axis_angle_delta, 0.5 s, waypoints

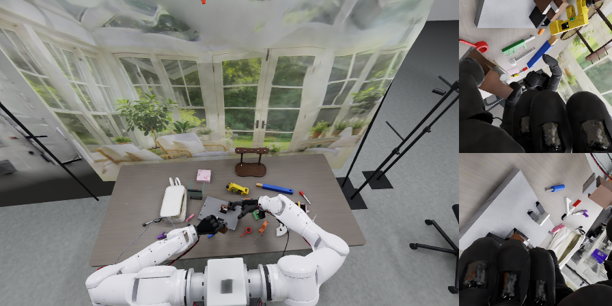R 386 -74 138, -57 72 -40, -80 -36 48, 73, tips -46 -106 209, -32 -197 207, -10 -118 108, 4 -116 107, 15 -113 96. L 321 36 151, 14 -46 -88, 50 -73 46, 37, tips -22 133 200, -8 169 189, -8 128 111, 4 125 96, 20 119 86. Camera -103 -8 1268, 65 -3 -76, -5 -100 -1

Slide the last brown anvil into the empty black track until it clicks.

right position: -0.6 -2.3 -4.2; rotation: 0.30 0.19 -0.93 17.0; gripper: 7.5; thumb: 0.0 0.0 0.0; index: 0.0 0.0 0.0; little: 0.0 0.0 0.0
left position: 2.0 -2.0 -2.0; rotation: 0.51 -0.34 -0.79 20.3; gripper: 0.0; thumb: 0.0 0.0 0.0; middle: 0.0 0.0 0.0
